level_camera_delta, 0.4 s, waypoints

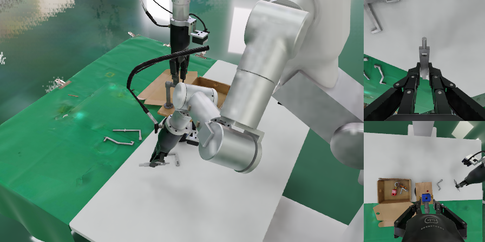R -9 754 1046, -3 100 -7, -51 -8 -86, 45. L -105 946 789, -38 92 11, -1 11 -99, 15. Camera 1033, 0 68 73, 100 0 0

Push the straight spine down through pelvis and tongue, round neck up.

R514490503461538516486 L518422566529467466485
